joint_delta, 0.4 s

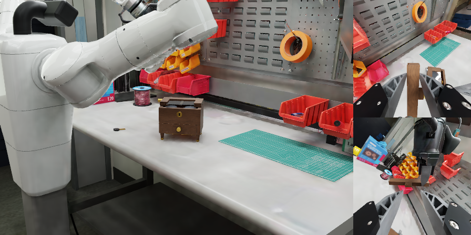R joints 45 -42 -40 -132 72 9 -35, 491 46 323, 78 62 -6, 47 -51 72, 40. L joints 117 56 -131 -86 -117 43 -17, 572 87 347, 58 -41 -70, -67 -73 -13, 27. Camera -434 -978 471, 67 69 -28, 72 -70 0

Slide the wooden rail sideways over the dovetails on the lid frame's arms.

R500500500500499499500499 L478518518502444498525473
